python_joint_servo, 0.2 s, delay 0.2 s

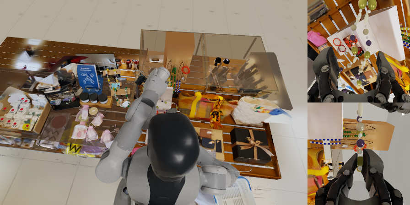R joints -73 -50 32 -128 -154 -13 47, 437 -36 420, 93 34 11, -15 7 99, 6. L joints 131 113 -94 -68 -162 57 -19, 532 109 454, 22 20 -95, 88 -46 11, 74. Camera -186 43 1491, 53 4 -85, 11 -99 2
right.servo_j([-1.278, -0.877, 0.557, -2.237, -2.689, -0.230, 0.813])
right.gripper.move(0.006)
left.servo_j([2.289, 1.964, -1.634, -1.187, -2.832, 0.998, -0.325])
left.gripper.move(0.074)

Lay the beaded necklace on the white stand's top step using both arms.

right.gripper.move(0.000)
left.servo_j([2.266, 1.987, -1.604, -1.200, -2.831, 0.997, -0.352])
left.gripper.move(0.075)
